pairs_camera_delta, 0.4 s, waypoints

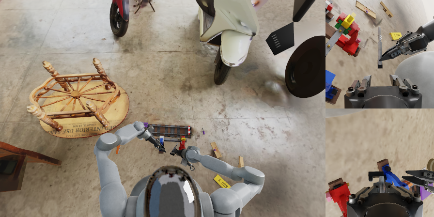R 82 353 1364, -41 15 90, -84 -45 -30, 10. L 14 336 1354, 67 65 35, 18 31 -93, 42. Camera 1541, -1 -47 -88

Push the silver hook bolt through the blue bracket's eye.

R: position x=+0 y=+0 z=-1 rotation rx=-0.1 ry=+0.0 rz=+0.0 grip=-10 | L: position x=+50 y=+31 z=+20 rotation rx=-0.3 ry=+0.4 rz=-0.3 grip=-17
